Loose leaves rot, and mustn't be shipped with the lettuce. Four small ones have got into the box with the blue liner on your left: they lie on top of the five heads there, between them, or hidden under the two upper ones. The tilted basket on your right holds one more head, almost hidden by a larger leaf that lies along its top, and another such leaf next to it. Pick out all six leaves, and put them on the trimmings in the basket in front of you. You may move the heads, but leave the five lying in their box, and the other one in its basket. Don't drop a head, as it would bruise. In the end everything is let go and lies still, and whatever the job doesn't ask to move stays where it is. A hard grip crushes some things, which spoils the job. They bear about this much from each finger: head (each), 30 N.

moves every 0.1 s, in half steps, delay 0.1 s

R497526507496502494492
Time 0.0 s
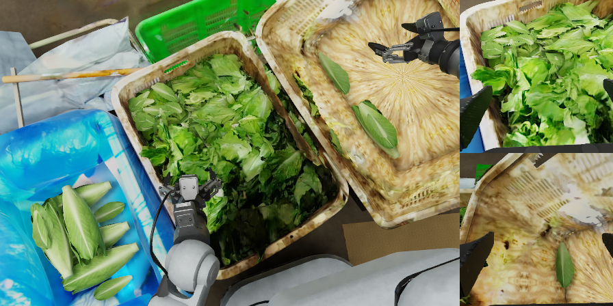C573 R589684383455555571585501553101e687642265 L473727310494564576600500508100e453690165

R496552516489504489493
R497592525482506480482
R498618533477508475486
R500632534474508471477
R502634535474508471484
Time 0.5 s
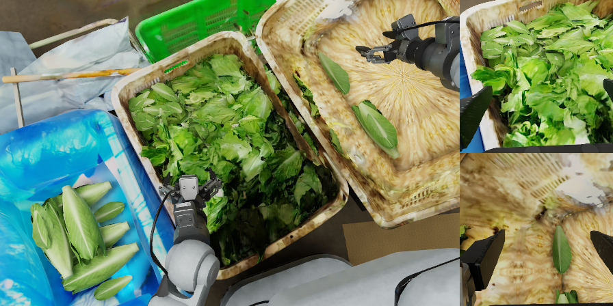C573 R586706390469571563588496548078e674617287 L473727310494564576600500508100e453690165

R499628538476508472477
R495626541477508475484
R497626542477508475477
R503626544476510472484
R513620550482504485488
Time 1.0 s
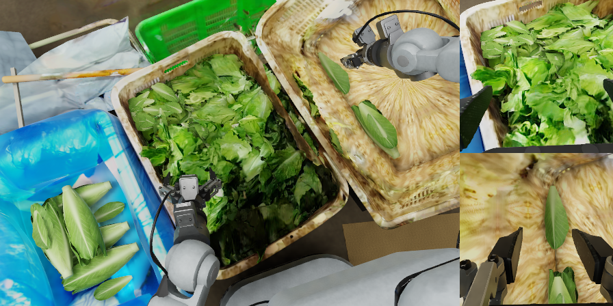C573 R585735398489587548589486544048e649612312 L473727310494564576600500508100e453690165

R522612555489498500495
R544602548492500505500
R537584544495498509500
R528558538498498506500
R526544529499500504500
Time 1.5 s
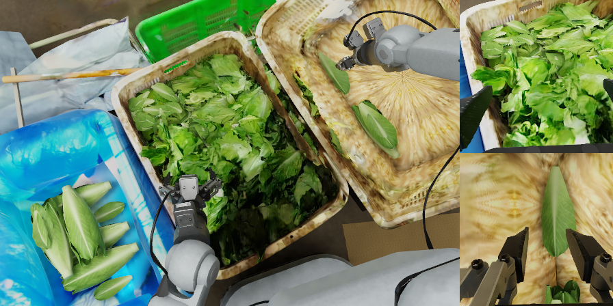C573 R590761409487591539588493547040e635627322 L473727310494564576600500508100e453690165

R507520515
R506506507
hold
hold
R499528502497500501500
R501558503495500502500
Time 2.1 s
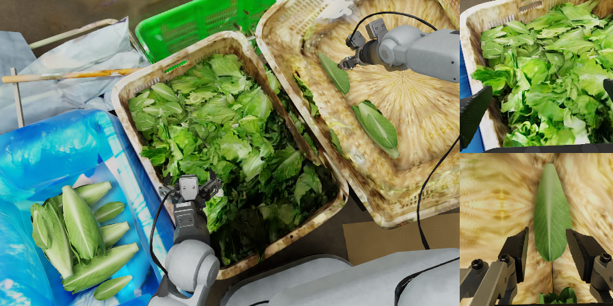C573 R591765412485591538588495548040e633634324 L473727310494564576600500508100e453690165

R506584502494502504500
R507590505494504504500
R505578510
R500562517
R497542518
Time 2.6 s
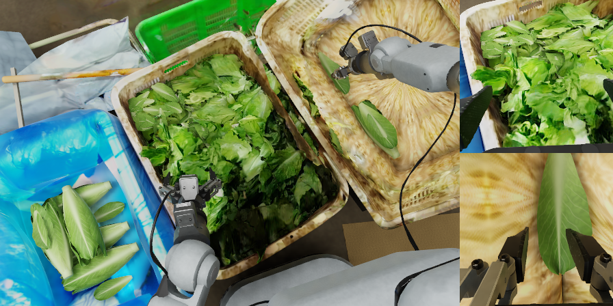C573 R591783413483592535588499547040e625648325 L473727310494564576600500508100e453690165

R500532513
R500526511500500500487e466528500
R499524508500500500487e466526500
R505522510501500498476
R504522508501500498482
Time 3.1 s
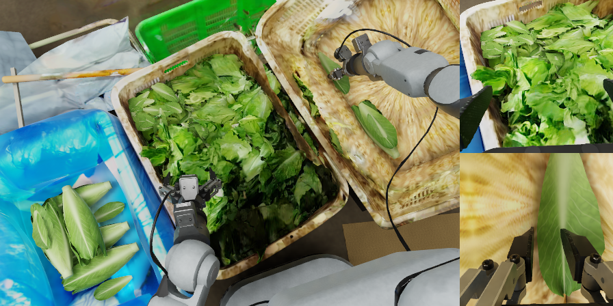C573 R589790416482592535588499547026e618657325 L473727310494564576600500508100e453690165

R503514503501500498477
R500506500500500500485
R502502501500500500492
R503502499500500500493
R503502499500500500493
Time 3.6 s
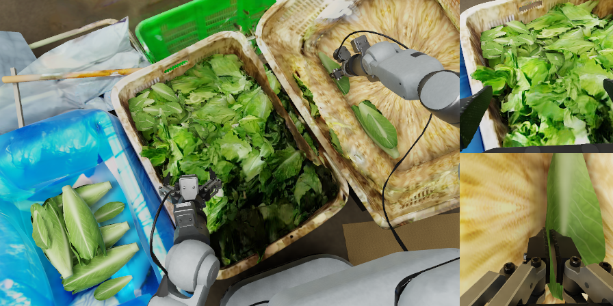C573 R589792417482592535588499547007e616660324 L473727310494564576600500508100e453690165

hold
R501476498503500499493
R501450498506500496493
R488410493509500493493
R473390481511498493493
R460396470510496495493e525380503
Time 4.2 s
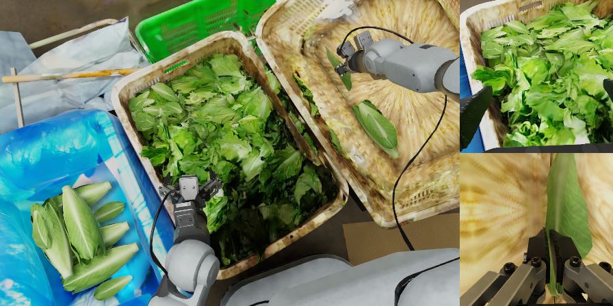C573 R590777416488590542588490546007e622645326 L473727310494564576600500508100e453690165

R464414465508496496493e516402497
R473440469504496495494
R484454479503498497493
R489476489
R497490497
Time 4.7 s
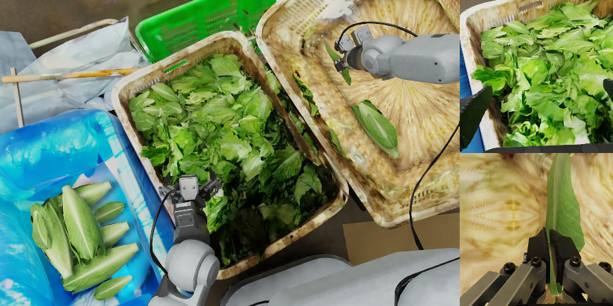C573 R584763411490588546587485547007e626627326 L473727310494564576600500508100e453690165

hold
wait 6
R488476493
R475452486499498502494
R454416481500498506494
R446396473498498506494
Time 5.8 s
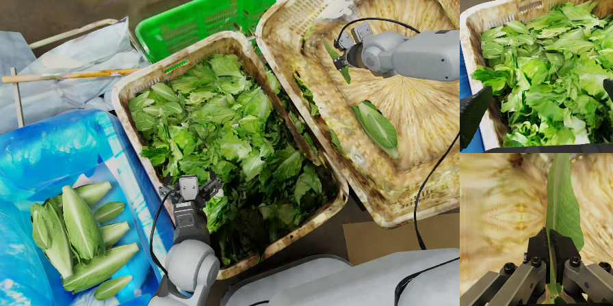C573 R582756409489588546587486547007e627621324 L473727310494564576600500508100e453690165

R435384469498496506494
R432382470500496506494
R435384467500498506494
R435384467498498506494
R423392465498496506494
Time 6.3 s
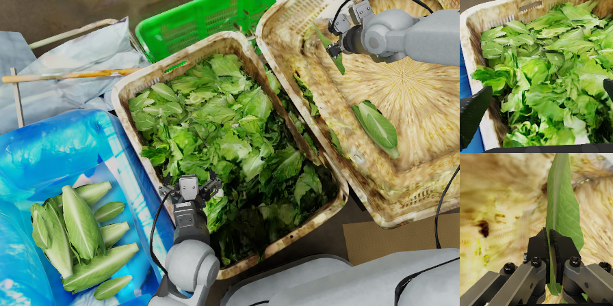C573 R568728401485588544587490549007e631603318 L473727310494564576600500508100e453690165

R415400464500496506494
R400422452495496507494
R392438447493496506494
R384462444492496505494
R381480441492496505494
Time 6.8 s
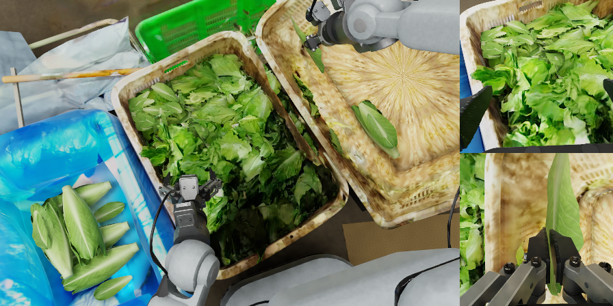C573 R545708390480589540586497550007e625592314 L473727310494564576600500508100e453690165

R381496441490496505494
R380504443490498505494
R384522446490498505494
R385538447489498507494e447554534
R405570452490498503494e454582543
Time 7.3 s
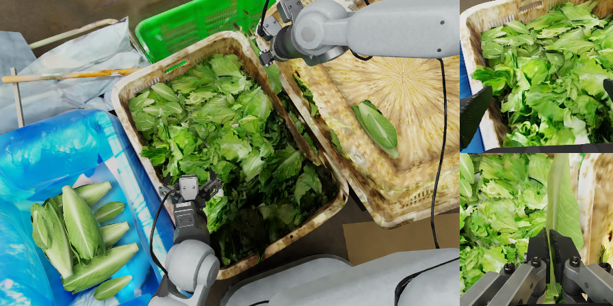C573 R513709375475591532585505552007e607596318 L473727310494564576600500508100e453690165

R414594455490498503494
R434614465491498501494
R453622476492498499494e458608531
R466628483493500497494e472624528
R466632477489500500494
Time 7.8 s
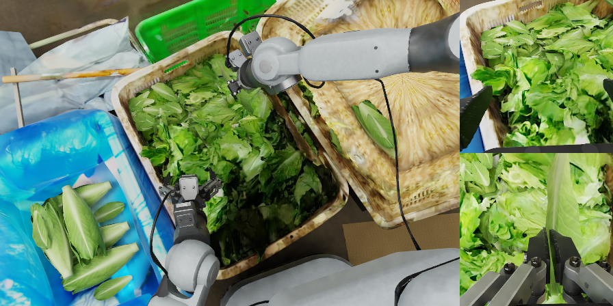C573 R498733368474593526584508554007e596615326 L473727310494564576600500508100e453690165

R467614479491500501494
R474598488
R483572494498500499494e487582500
R490556492e498572499
R491530495496502500534
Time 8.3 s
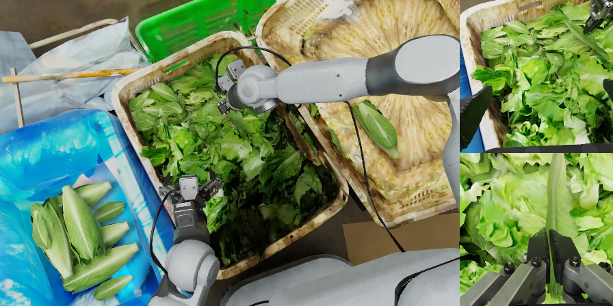C573 R492758364474594522583510554007e589636328 L473727310494564576600500508100e453690165

R497512497498502499534
R497500501499500502527
R497500497497500501508
R499502497
hold
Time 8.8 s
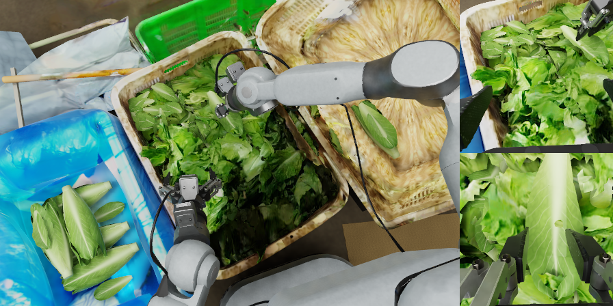C573 R491759364474594521584511554039e589639328 L473727310494564576600500508100e453690165

hold
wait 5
R511474498502500501500
R523446496
R537404497506502500500
R544380495508502501500
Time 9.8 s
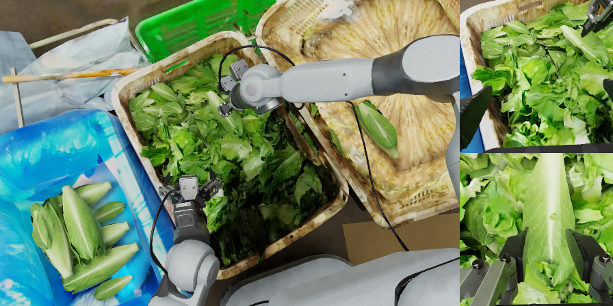C573 R495753364475594522584510553039e594635328 L473727310494564576600500508100e453690165

R547370488507500503500e592436498
R551370489507500503500e595442491
R564382483507500503500
R577392482509500503500
R602420478505500498500
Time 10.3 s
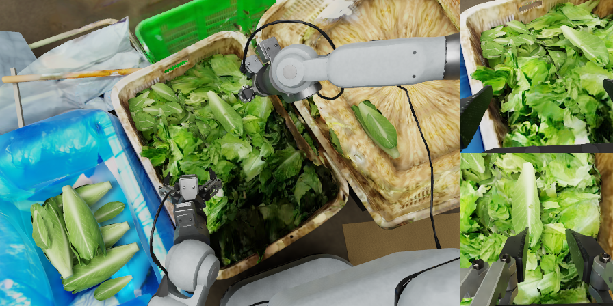C573 R510723362474592528585508552039e617619326 L473727310494564576600500508100e453690165

R615442477503498493500
R625468478502500490500
R632486479502500490500
R634496477502500490500
R634498477502500490500
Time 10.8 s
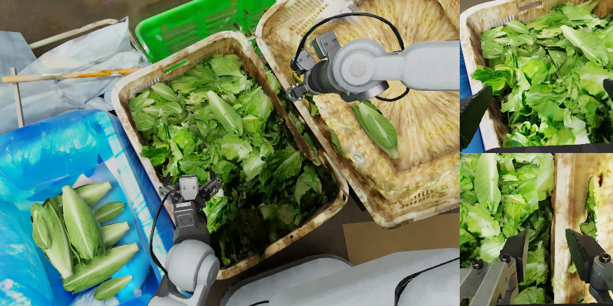C573 R541713357480593530586501551039e643612315 L473727310494564576600500508100e453690165

R631508480502500490500
R630518482502502490500e583500431
R627538485495502485500e556490446
R625548491489502479500
R617566501484504475506
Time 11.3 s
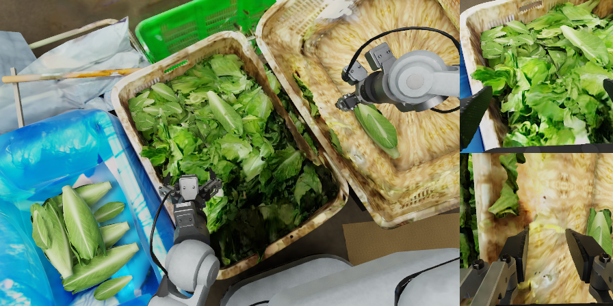C573 R574719353491596528585493551039e662612302 L473727310494564576600500508100e453690165

R610580509482504474506
R605594511482504474508e433450541
R609594517483504470505
R596598529485504482500
R581608534485504494500e451526546
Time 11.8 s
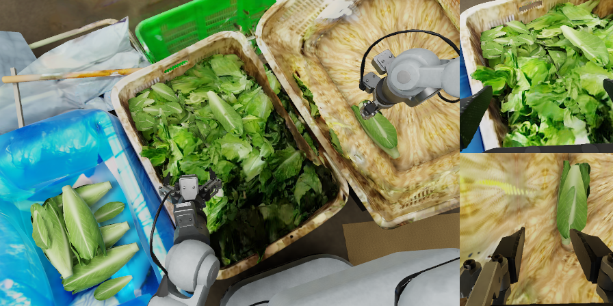C573 R599741355512599512584483552048e653608308 L473727310494564576600500508100e453690165

R568602540489504502500e457532540
R553588546493502506500
R540566536496502505500
R528548528497502503500e465518525
R510522519e468500518
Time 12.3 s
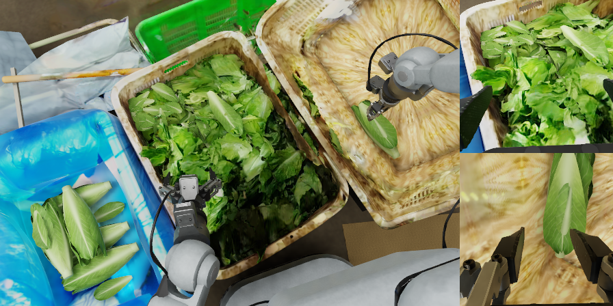C573 R611763363508600503585491552048e646616315 L473727310494564576600500508100e453690165

R511506511
R506502500
hold
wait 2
R521516501
R539530504501498498500
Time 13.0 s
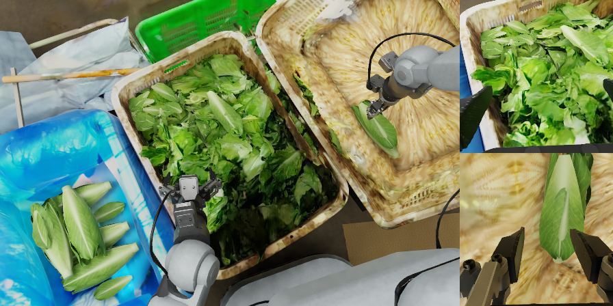C573 R612765365508600503585492552048e642616318 L473727310494564576600500508100e453690165

R566548505502496494500e478514513
R576556509504494495500e470518519
R568556506502494494496
R550556504
R522548504
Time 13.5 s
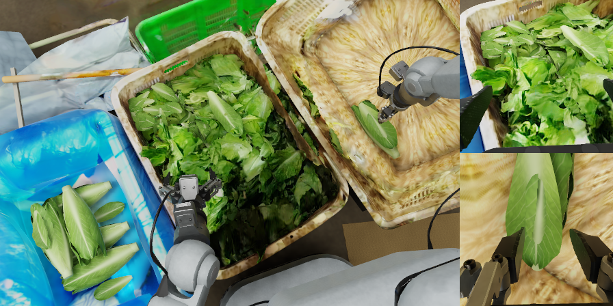C573 R627778366510599505583489555045e638622321 L473727310494564576600500508100e453690165

R511542506e468530518
R502532505e466522517
R509526503
R510520502499500497484
R504516501501500498484
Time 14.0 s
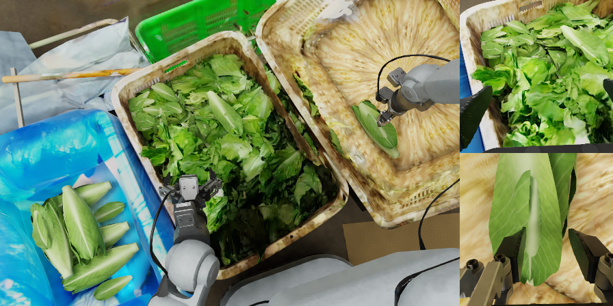C573 R628786367510599505583489555042e634628323 L473727310494564576600500508100e453690165

R499512502501500498473
R500512500500500500481
R500508500500500500475e485504505
R503504503501500498484e485500505
R509500505501498498493
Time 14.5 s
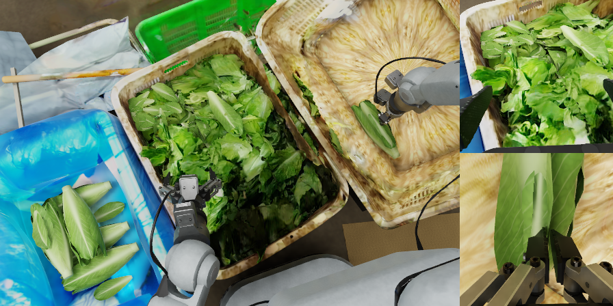C573 R628789366510599505583489555008e632630324 L473727310494564576600500508100e453690165

R507500505501500498493
R507500505501500498493
R501474503503500499494
R496446499504502501494
R474412490507504505494
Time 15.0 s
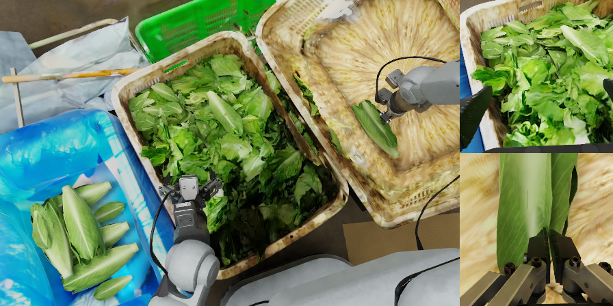C573 R628786367511599506583487555007e632627323 L473727310494564576600500508100e453690165

R460392481506504507494
R450398473505504508494
R454412474506504507494
R463438473e498438478
R471454481501500503494e486450486
